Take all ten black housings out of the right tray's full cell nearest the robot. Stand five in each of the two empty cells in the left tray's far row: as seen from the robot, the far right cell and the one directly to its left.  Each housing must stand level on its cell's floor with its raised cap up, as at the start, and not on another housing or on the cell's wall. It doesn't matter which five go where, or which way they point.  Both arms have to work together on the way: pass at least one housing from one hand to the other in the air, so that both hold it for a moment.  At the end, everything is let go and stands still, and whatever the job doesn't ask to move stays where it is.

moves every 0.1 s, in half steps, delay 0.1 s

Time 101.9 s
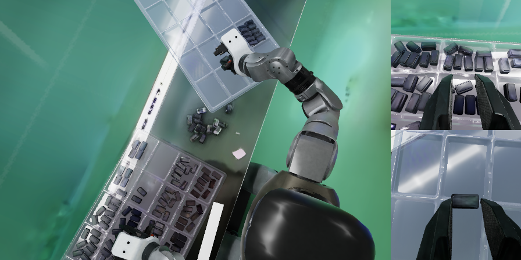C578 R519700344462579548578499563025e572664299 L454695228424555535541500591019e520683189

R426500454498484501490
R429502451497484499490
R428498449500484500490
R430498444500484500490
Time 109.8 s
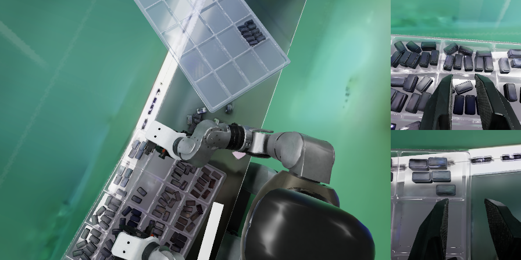C578 R477702286443576530545498589033e542679281 L454695228424555535541500591019e520683189

R546454510512498527500
R528468503508498518500
R508482498502496510500
R498494496
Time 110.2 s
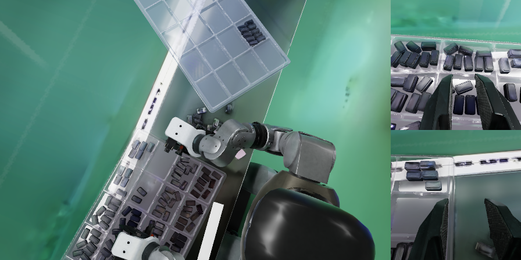C578 R484696288434567535545499589033e553680282 L454695228424555535541500591019e520683189

Re501502493
Re500504491
hold
hold
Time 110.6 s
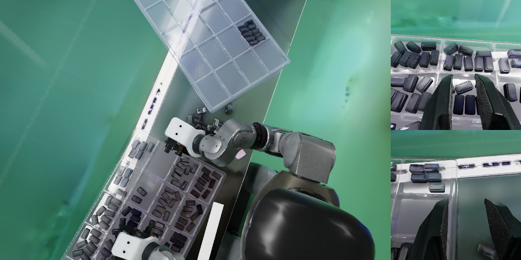C578 R483695288433566533544500590033e552681282 L454695228424555535541500591019e520683189

hold
hold
hold
hold
